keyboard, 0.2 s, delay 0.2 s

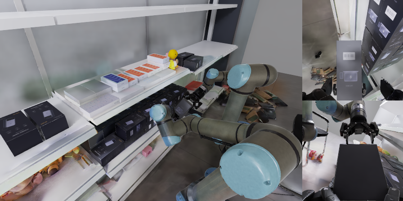R 245 637 976, -70 23 -67, -70 -42 59, 73. L 135 595 843, 34 52 78, -68 -44 59, 87. Camera 830, 0 52 85, 100 0 0

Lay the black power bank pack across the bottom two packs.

R> a5 r3 s4 k1 x40
